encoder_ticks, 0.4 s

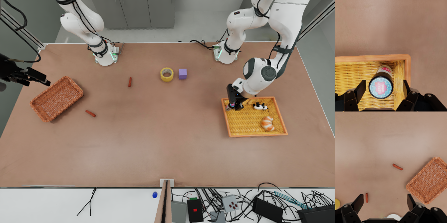R joints 1 0 -1 -88 2 84 1, 532 -519 467, -8 3 -100, -3 -100 -2, 89. L joints 6 6 -14 -143 1 150 82, 470 469 90, 0 -2 -100, -100 -1 0, 75. Camera 822 25 938, -33 -1 -94, 0 100 -1
2055,2049,2036,1045,2067,3006,2064,89,2120,2116,1887,419,2060,3754,2976,75

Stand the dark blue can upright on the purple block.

2055,2049,2036,1045,2067,3006,2064,89,2115,2144,1893,438,2104,3758,2933,70
